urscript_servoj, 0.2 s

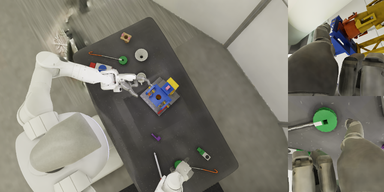R joints 115 -69 -51 96 -95 9 -15, 455 -387 75, -3 -15 -99, -99 10 1, 83, tips -59 -51 198, -59 -148 197, -23 -77 97, -4 -81 91, 15 -88 82. L joints 43 -57 21 100 -44 -22 19, 476 100 214, 23 -97 -5, 97 23 -9, 83, tips -56 52 200, -55 150 198, -21 75 100, -1 76 94, 18 83 84. Camera 385 -87 1322, 8 14 -99, 87 -50 0
servoj([2.0026, -1.2101, -0.8988, 1.6780, -1.6620, 0.1579, -0.2611]) # right
rq_move(33) # right
set_thumb([-0.059, -0.051, 0.198]) # right
set_index([-0.059, -0.148, 0.197]) # right
set_middle([-0.023, -0.077, 0.097]) # right
set_ring([-0.004, -0.081, 0.091]) # right
set_little([0.015, -0.088, 0.082]) # right
servoj([0.7516, -0.9942, 0.3703, 1.7405, -0.7678, -0.3834, 0.3291]) # left
rq_move(42) # left
set_thumb([-0.056, 0.052, 0.200]) # left
set_index([-0.055, 0.150, 0.198]) # left
set_middle([-0.021, 0.075, 0.100]) # left
set_ring([-0.001, 0.076, 0.094]) # left
set_little([0.018, 0.083, 0.084]) # left

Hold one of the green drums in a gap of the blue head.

servoj([1.9942, -1.2050, -0.9008, 1.6682, -1.6632, 0.1526, -0.2625]) # right
rq_move(37) # right
set_thumb([-0.060, -0.050, 0.198]) # right
rq_move(34) # left
